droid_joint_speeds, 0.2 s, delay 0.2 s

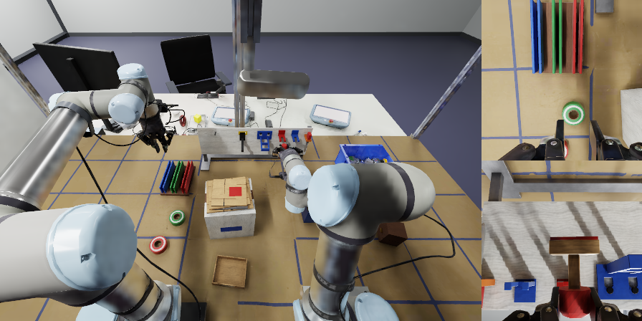R joints 93 -67 124 -215 -93 181, 656 -214 243, 92 0 -39, -1 100 -1, 31. L joints -82 -93 -87 -91 90 8, 528 309 350, 0 0 -100, 0 -100 0, 26. Camera -70 -12 926, 68 1 -73, 0 -100 0

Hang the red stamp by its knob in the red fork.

[0.01, 0.00, 0.01, -0.01, -0.02, 0.01, 1.00, 0.00, 0.00, 0.00, 0.00, 0.00, 0.00, 0.70]
